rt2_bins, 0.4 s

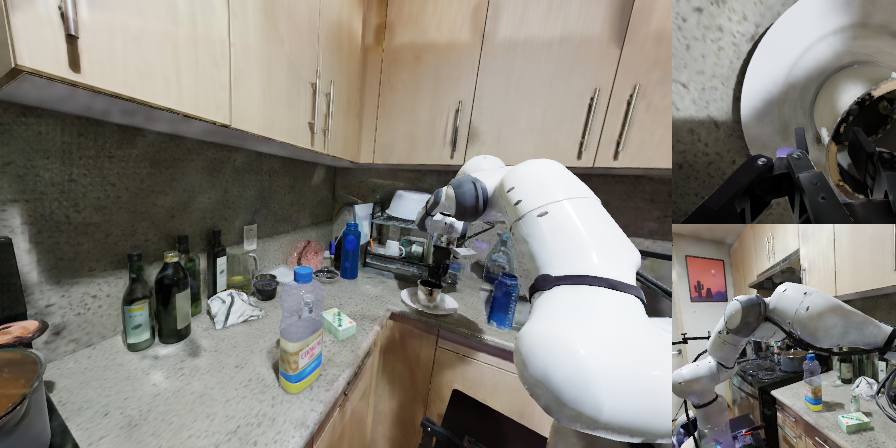R 334 -630 76, 3 8 -100, 30 95 9, 36. Camera 146 380 468, 58 -80 -17, -80 -59 7

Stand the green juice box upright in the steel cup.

0 136 148 162 124 121 127 149
